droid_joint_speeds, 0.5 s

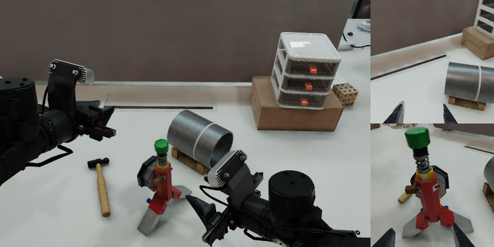R joints 36 83 32 38 -14 -5, 316 -27 151, 62 74 -24, 77 -64 0, 53. L joints -14 78 56 8 12 4, 427 163 259, 87 -43 -26, -44 -90 0, 35. Camera -43 1 606, 77 0 -63, 0 -100 0

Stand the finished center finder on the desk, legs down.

[0.01, -0.01, 0.00, 0.00, -0.01, 0.00, 0.38, 0.00, 0.00, 0.00, 0.00, 0.00, 0.00, 0.59]
